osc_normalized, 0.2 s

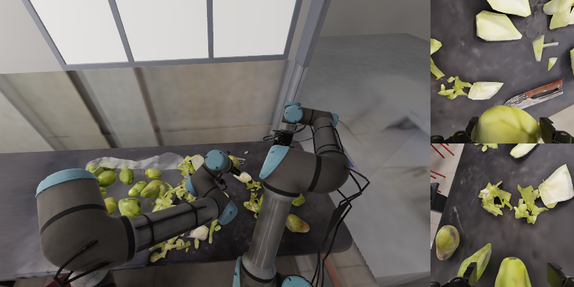R 584 -446 164, -49 18 -85, 86 21 -46, 87. L 538 -161 198, 50 -27 -83, 63 77 13, 78. Camera -44 -50 974, 70 -5 -71, -8 -100 -1

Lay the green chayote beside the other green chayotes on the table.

[0.007, 0.320, 0.054, 0.203, -0.291, 0.182, -1.00, 0.000, 0.000, 0.000, 0.000, 0.000, 0.000, 0.13]
